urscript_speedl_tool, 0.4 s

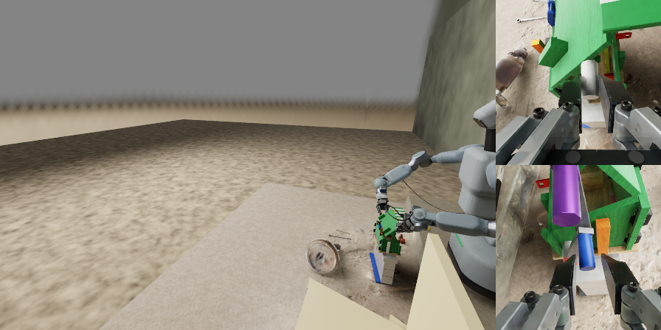R 1016 913 1674, -17 71 -68, -94 10 33, 24. L 927 823 1365, 11 70 71, 93 17 -31, 15. Camera 1219, 0 28 96, 100 0 0

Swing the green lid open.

speedl(in_tool([0.003, -0.024, -0.003, -0.27, 0.00, -0.28]), a=5) # right
rq_move(196) # right
speedl(in_tool([0.002, -0.006, -0.003, -0.05, 0.00, -0.04]), a=5) # left
rq_move(255) # left
